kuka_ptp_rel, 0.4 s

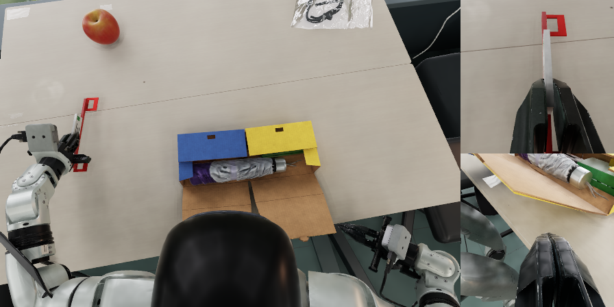R joints 28 -65 8 22 66 -51 83, 110 -244 55, 43 85 -30, 89 -45 -1, 0. L joints -3 65 19 8 -54 39 -16, 315 370 67, 85 1 -53, 3 -100 3, 5. Camera 76 3 671, 31 0 -95, 0 -100 0

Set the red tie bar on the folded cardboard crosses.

L: PTP_REL {A1 -4.02, A2 0.91, A3 -4.12, A4 -5.62, A5 -1.21, A6 2.50, A7 -0.08}
L: GRIP(0.0)
